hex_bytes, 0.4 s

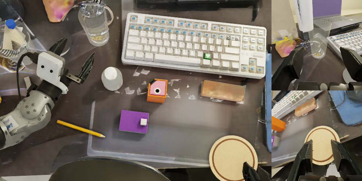R 259 670 -20, -10 60 79, 86 45 -24, 35. L -131 631 244, 46 15 88, 89 -1 -46, 69. Camera 729, 0 97 23, 100 0 0

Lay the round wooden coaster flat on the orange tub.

75E8817298EBA3EA809458008008008008008001F2
